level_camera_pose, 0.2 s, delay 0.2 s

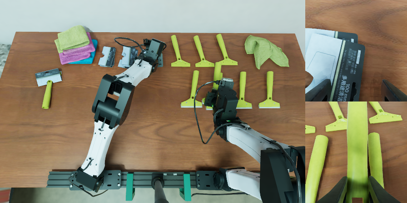R 290 699 308, 16 55 82, 98 -1 -18, 23. L 12 768 514, 7 76 65, 99 -12 3, 52. Camera 794, 1 94 34, 100 -1 0
R572675327516555582598499482023 L503692379507576565599488503052

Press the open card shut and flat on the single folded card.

R560675327516555582598499482000 L505684380509575565599486502052
